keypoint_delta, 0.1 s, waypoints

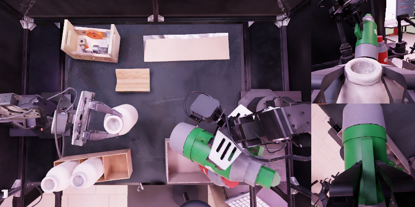R 148 502 -69, -20 95 -25, 59 32 74, 14. L -113 534 -24, 98 1 -22, -22 13 -97, 48. Camera 857, 0 100 7, 100 0 0

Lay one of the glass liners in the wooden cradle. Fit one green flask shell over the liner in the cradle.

R511500499496504522476494503 L506503513516505569492517483
